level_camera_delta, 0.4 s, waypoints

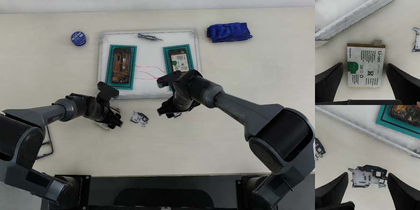R 67 783 265, -3 100 4, 91 1 42, 68. L -194 840 253, 5 99 10, 87 1 -50, 75. Camera 847, -1 94 33, 100 1 0

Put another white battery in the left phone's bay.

R510492600500538500482 L500500500500500500501
